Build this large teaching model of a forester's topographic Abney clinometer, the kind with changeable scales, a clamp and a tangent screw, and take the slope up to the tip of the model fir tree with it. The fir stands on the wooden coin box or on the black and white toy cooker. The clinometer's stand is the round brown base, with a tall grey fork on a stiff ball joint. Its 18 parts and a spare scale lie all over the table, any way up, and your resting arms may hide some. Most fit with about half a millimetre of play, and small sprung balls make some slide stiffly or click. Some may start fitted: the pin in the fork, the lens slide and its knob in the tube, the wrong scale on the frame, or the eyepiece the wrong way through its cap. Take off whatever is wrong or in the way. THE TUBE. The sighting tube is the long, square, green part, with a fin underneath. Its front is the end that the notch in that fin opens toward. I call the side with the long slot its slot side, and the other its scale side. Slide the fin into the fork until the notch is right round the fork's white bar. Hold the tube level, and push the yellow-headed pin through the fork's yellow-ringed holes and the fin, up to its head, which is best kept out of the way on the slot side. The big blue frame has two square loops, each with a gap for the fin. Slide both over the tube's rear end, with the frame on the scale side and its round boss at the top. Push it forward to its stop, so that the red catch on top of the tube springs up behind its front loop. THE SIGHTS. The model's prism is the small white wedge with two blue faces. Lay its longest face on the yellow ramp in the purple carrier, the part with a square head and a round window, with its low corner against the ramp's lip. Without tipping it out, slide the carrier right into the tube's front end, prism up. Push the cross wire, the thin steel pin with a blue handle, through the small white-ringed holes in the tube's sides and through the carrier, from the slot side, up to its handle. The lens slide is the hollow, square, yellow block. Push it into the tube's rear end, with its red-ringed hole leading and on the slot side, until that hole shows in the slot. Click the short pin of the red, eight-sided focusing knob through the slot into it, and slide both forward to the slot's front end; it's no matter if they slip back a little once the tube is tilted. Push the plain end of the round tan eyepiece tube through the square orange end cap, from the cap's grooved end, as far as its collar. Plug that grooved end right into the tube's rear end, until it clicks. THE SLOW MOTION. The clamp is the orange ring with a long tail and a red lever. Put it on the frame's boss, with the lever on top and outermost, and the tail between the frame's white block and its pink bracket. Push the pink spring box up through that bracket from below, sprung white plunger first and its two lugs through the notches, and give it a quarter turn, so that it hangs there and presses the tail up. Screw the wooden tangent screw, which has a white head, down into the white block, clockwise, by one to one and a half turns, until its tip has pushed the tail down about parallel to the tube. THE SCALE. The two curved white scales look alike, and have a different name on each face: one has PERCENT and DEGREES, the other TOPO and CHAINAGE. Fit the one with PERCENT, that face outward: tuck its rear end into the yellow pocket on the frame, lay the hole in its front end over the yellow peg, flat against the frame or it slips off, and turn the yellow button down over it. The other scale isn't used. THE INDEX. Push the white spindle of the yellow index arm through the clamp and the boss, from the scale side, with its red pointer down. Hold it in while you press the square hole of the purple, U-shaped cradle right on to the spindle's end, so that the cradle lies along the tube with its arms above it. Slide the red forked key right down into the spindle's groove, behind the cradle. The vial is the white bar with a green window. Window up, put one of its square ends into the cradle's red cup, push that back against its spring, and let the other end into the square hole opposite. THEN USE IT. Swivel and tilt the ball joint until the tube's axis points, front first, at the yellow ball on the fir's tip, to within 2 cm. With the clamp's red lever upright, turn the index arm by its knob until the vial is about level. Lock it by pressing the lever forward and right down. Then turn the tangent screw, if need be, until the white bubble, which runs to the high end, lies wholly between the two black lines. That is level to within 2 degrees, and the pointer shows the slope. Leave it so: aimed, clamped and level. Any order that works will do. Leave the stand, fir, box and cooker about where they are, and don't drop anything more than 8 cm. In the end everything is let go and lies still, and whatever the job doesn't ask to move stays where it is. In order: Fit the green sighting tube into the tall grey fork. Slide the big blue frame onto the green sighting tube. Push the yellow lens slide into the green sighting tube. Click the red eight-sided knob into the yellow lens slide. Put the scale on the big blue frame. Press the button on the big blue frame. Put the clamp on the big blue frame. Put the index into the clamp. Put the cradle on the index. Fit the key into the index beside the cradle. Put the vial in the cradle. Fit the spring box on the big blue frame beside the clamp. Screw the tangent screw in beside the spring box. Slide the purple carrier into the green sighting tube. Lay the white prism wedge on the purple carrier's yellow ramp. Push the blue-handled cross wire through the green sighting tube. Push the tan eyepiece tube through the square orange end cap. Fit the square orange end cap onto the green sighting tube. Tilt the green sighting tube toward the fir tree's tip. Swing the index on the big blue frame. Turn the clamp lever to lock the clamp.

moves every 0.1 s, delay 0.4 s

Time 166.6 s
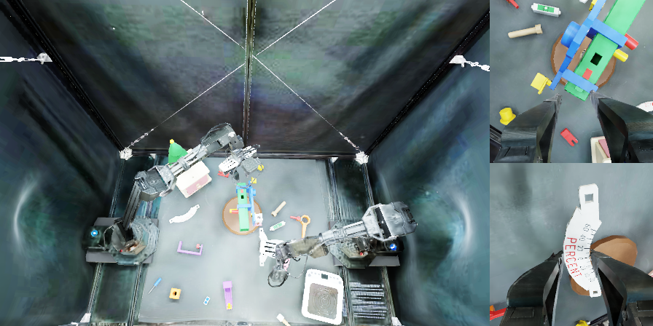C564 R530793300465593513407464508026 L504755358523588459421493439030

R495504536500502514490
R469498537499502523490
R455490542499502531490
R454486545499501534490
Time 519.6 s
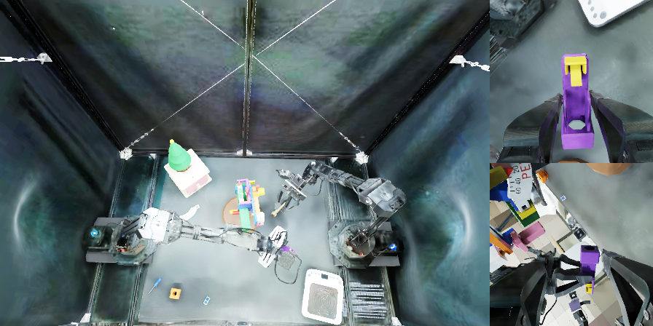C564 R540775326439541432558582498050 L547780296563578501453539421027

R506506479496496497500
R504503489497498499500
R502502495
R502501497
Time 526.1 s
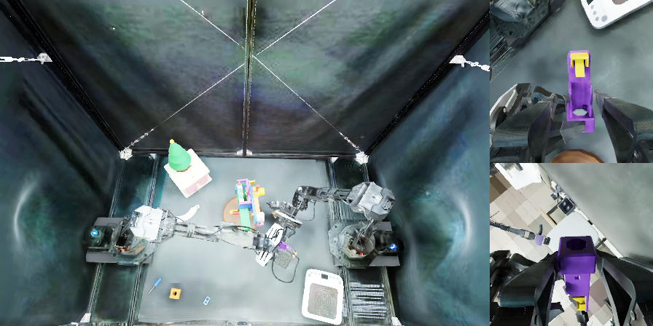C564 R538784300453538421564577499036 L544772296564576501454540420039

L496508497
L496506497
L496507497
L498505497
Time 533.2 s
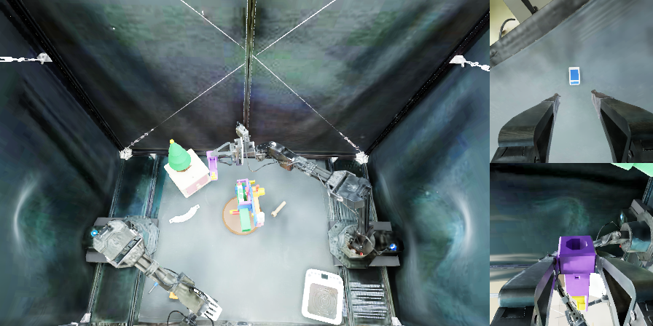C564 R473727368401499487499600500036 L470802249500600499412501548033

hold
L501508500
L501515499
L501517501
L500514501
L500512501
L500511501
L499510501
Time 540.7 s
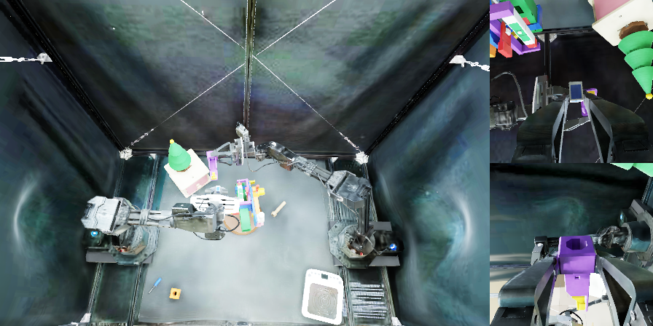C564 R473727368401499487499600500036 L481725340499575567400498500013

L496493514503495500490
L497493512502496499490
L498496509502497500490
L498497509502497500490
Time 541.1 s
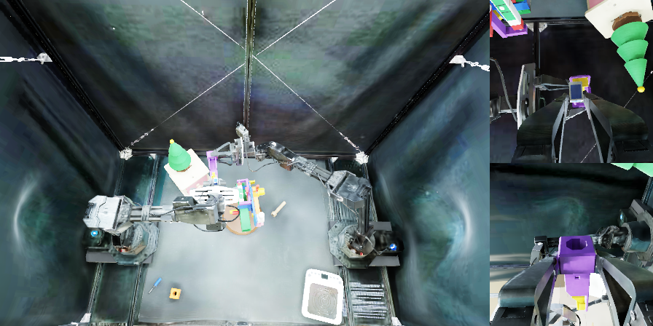C564 R473727368401499487499600500036 L479723345494573568400498494013

L498499509502496500490
L497500510502496500490
L497500509502496500490
L499500507502497499490
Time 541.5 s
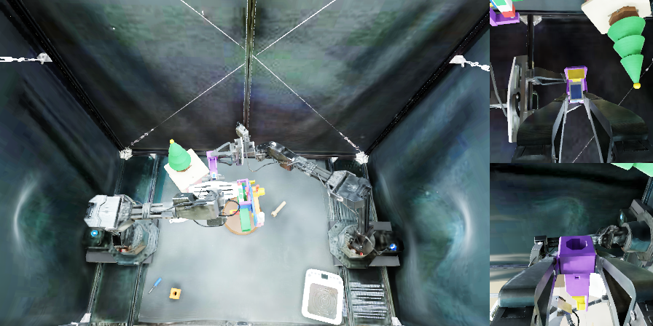C564 R473727368401499487499600500036 L478722348492572569400498491013

L500500504
L500500503
L500500503
L500501503
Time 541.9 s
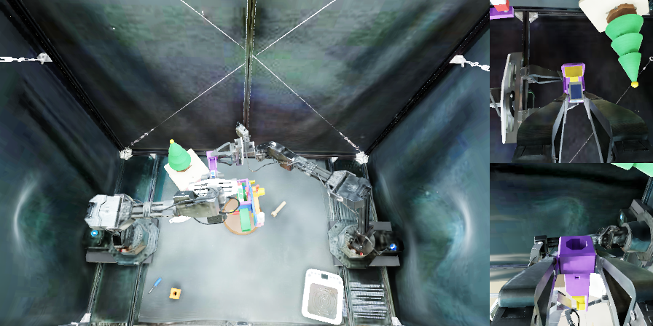C564 R473727368401499487499600500036 L477722350490571569401498488013

L500501502
hold
hold
hold
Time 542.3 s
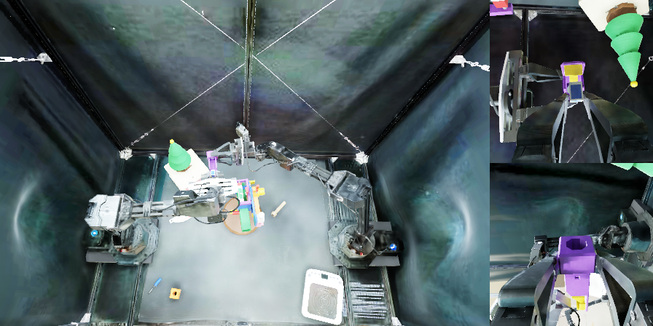C564 R473727368401499487499600500036 L477721351490571570401499487013

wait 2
L500502500
L500505500
L500506500
L500506499
L500505499
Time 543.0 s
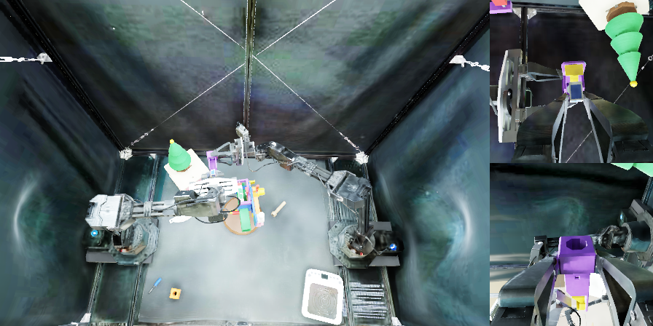C564 R473727368401499487499600500036 L477722351490571570401499486013

L500506499
L500505498
L500503498
L499501498
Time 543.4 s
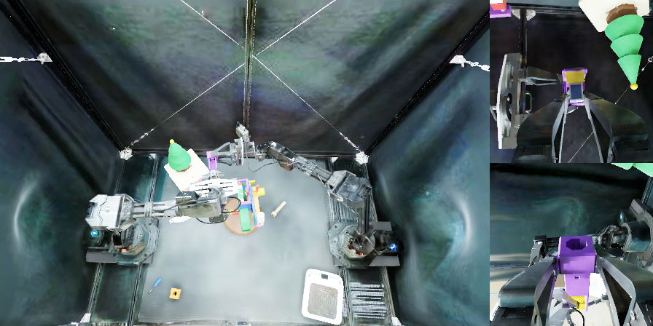C564 R473727368401500486500600500036 L477724351489570570401498486013

L500500498
L500498498
L500499498
L499498498
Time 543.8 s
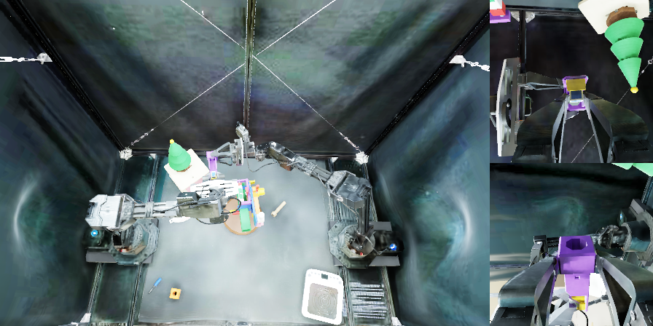C564 R473727368401500487500600500036 L477726351488570570401498486013

L499498498
L500499498
L500499498
hold
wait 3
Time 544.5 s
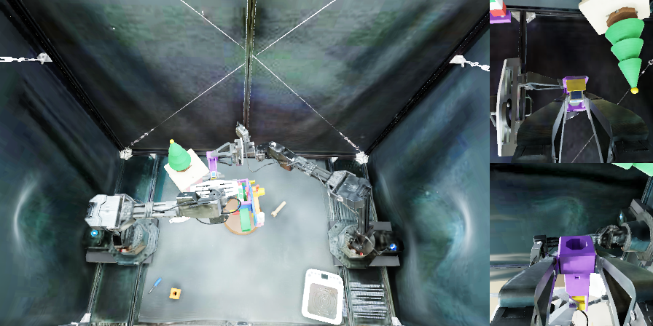C564 R473727368401500486499600500036 L477726351489571570401499486013

L500500499500500500518
L500500500500500500518
L500500500500500500514
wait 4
L500496496
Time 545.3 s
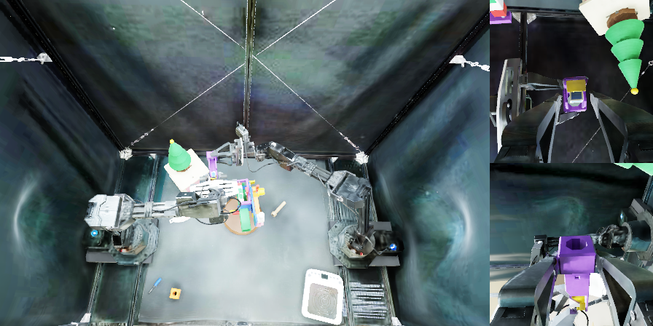C564 R473727368401499486499600500036 L477726351489571570401499486030

L501491492
L503488488
L505487487
L506486486
L506486486
L505491491
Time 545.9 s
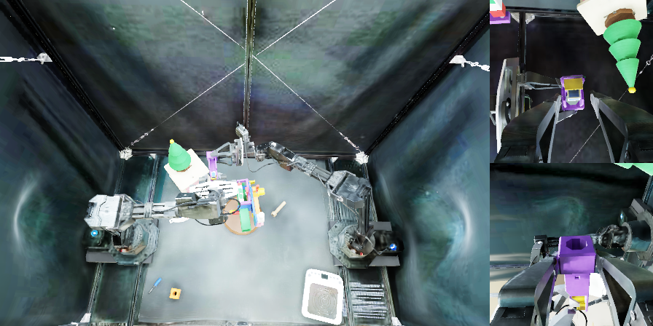C564 R473727368401499486499600500036 L477724349489571570401499485030

L504497496
L504499499
L504500500
L504500500
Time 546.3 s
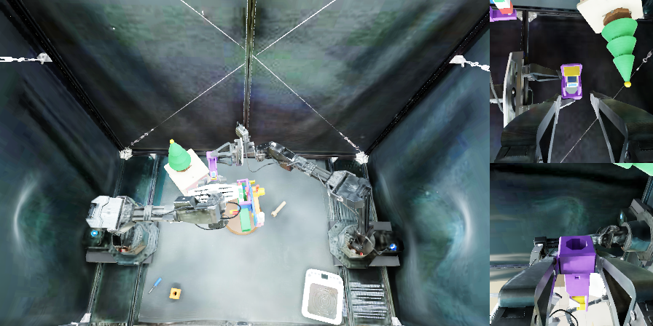C564 R473727368401500486500600500036 L478719344489571570401499486030

L504500500
L503500500
hold
hold
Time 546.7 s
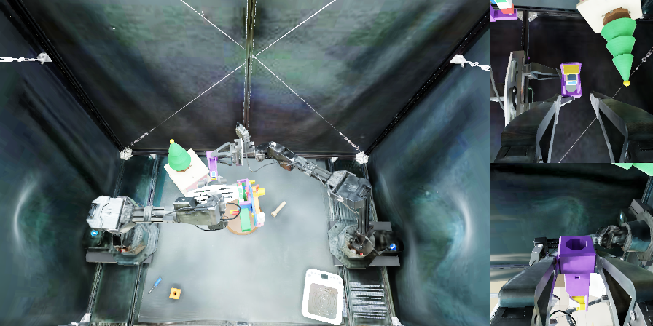C564 R473727368401500487500600500036 L478719344489571570401499486030

hold
R504504489500497498490
R509506478501493497490
R520510490501497498490
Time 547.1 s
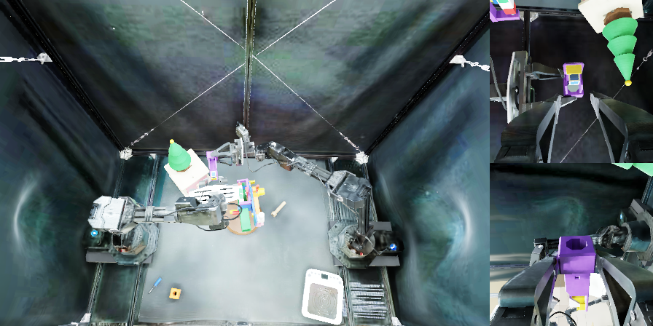C564 R473727368401500487500600500036 L479719344489571570401499486030

R527514506501502499490
R521513512501504499490
R523512521500507499490
R525513522501508500490
R528514526501509500490
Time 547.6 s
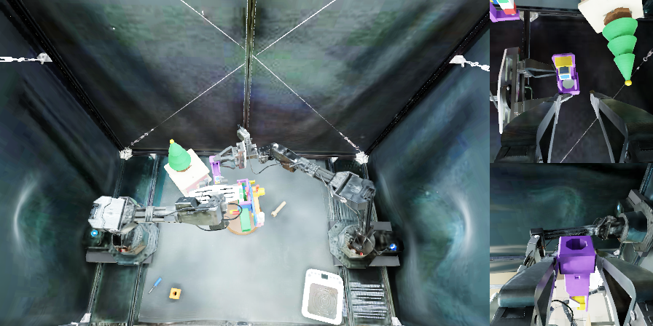C564 R478729364402502483501600503036 L479719344489571570401499486030

R530516528501510500490
R532515527501510500490
R531517525501509500490
R533517524501510499490
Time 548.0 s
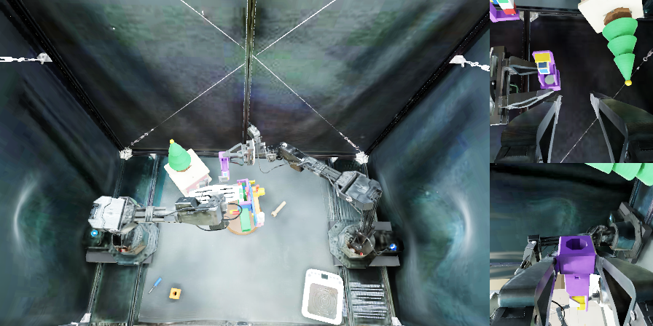C564 R486732373400502492502600505036 L479719344489571570401499486030

R533518523501510499490
R530516519501509499490
R530517518501509499490
R531518517501509499490
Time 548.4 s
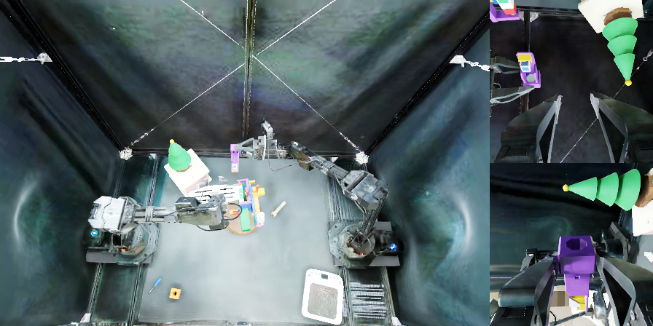C564 R497736383400502504502600508036 L479719344489571570401499486030

R526519513500508498490 L504512504493499501500
R521521510499506498490 L509524508486498501500
R505527503497501497490 L512533515481496501500
R494532498496497497490 L513537518478495501500
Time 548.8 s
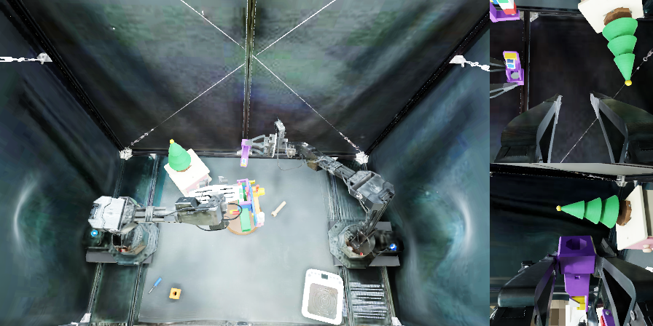C564 R508740390401502515504599512036 L479719344489571570401499486030

R492529497496497497490 L509525513485496500500
R487535494496495497490 L508522512486497498500
R482540492496493496490 L511524511484497497500
R483538491496493496490 L509521512486497498500
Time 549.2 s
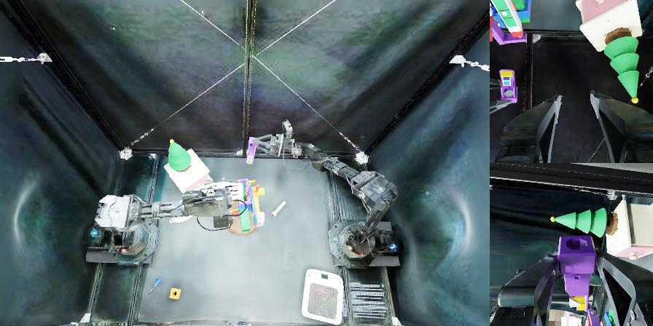C564 R512745393402504519506599511036 L483729347487583554401494485030

R482539489496492496490 L507520515486496497500
R482542489495492497490 L510520513484497496500
R484539490495493497490 L509518512485497496500
R484540486495492497490 L508517514485496495500
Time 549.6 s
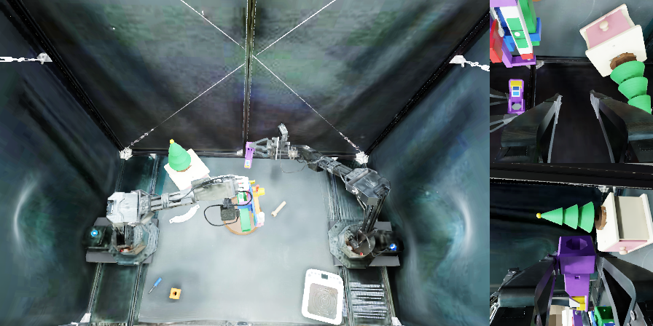C564 R508754392401507514509599508036 L486737350487591539402493483030

R485544486495492496490 L509516514484496494500
R485542485496492496490 L509514514486496494500
R484530486495491500490 L510514517484496492500
R482520486494489505490 L512516519482496490500
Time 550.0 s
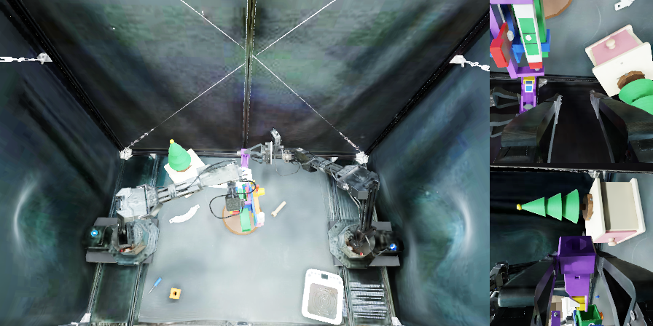C564 R503765390401510506511599505036 L489744354490597522402494481030

R485504490495489509490 L511516521480495489500
R489494493496490510490 L509516522480494489500
R493495494496493507490 L506509514486496492500
R497500491497496504490 L504509510487497493500
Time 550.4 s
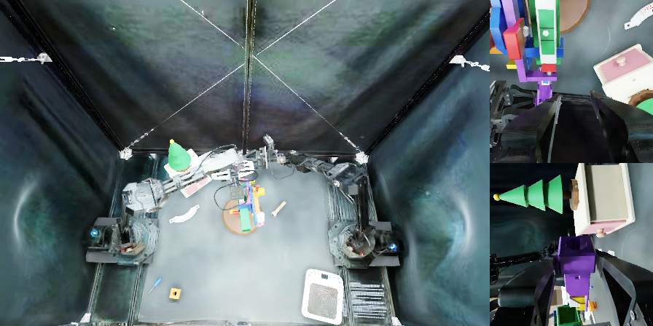C564 R499773386401510496510600502036 L494750359497600503402498478030

R499504488497497501490 L503508506487497493500
R499504486498498501490 L502510506487497494500
R500506487 L500506507490497495500
R499505489 L499506506491497496500
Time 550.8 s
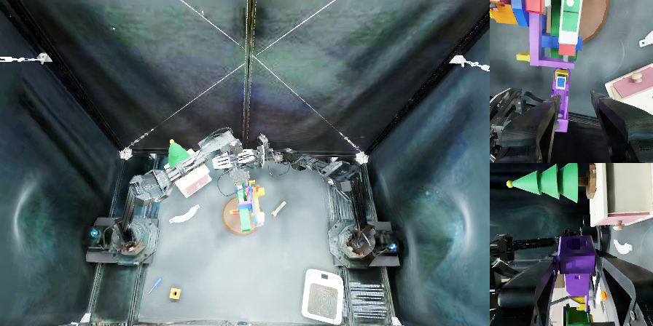C564 R496769385401500487500600500036 L496755365507599484404502472030

R500503492 L499505504491497496500
R500502493 L499505504491497495500
R500503493 L498505505491497496500
R500502493 L498506506491497496500
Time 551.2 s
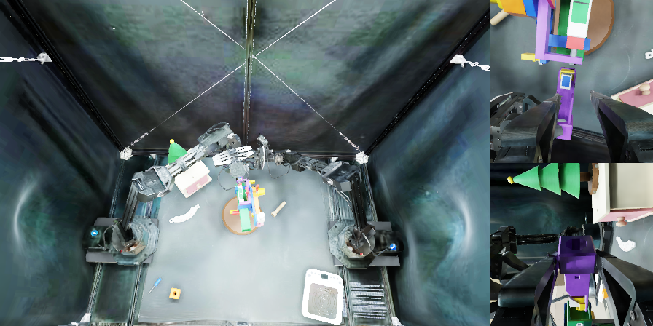C564 R496770383401499486499600499036 L497758367513596473405505469030

R499502494 L498506503492498497500
R499501496 L498502502495499498500
L498500500497499499500
L498499499
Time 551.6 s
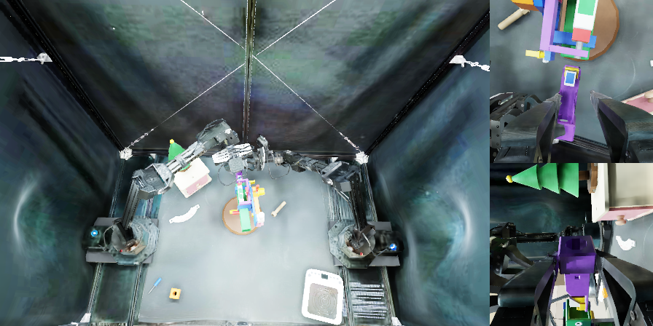C564 R496771382401499486499600498036 L497760368518592466406506466030

L498499499
L498500499
L497500500
L498499501
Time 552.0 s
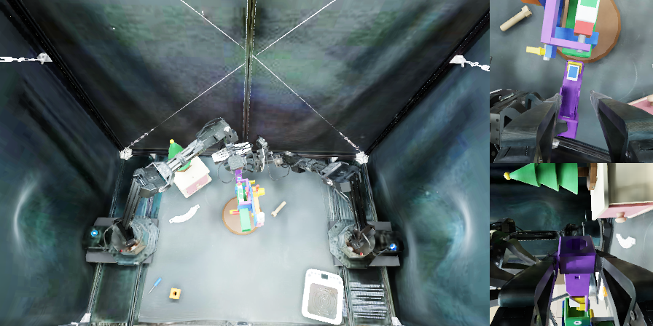C564 R496771381401499486499600498036 L497761369520591464406507466030

L499498500
L499497500
L500497499
L500497500
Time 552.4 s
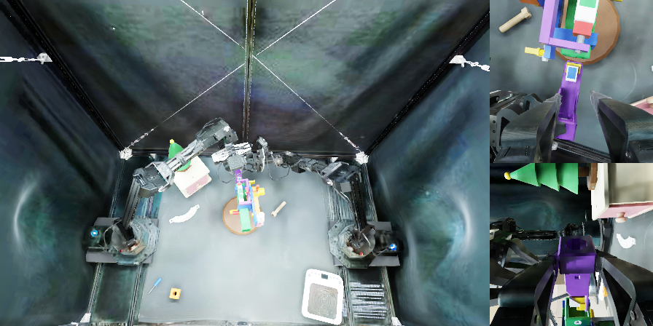C564 R496771381401499486499600498036 L497762369520590462407506465030

L500497500
L499497499
L500498499
L500498500
L500498500
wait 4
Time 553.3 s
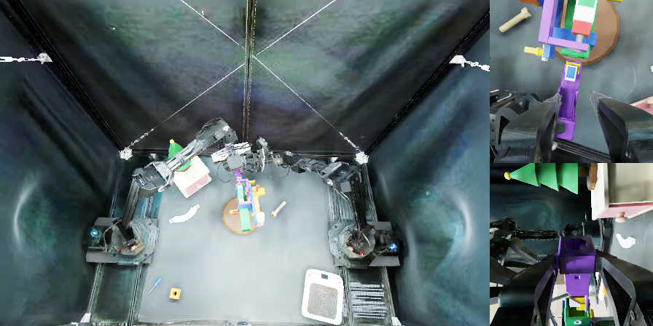C564 R496771381401499486499600498036 L497761369520590462407506465030

R500499500
R500498499
R500499497
R500500496
R500500496
R500499496
R500498496
R501499496
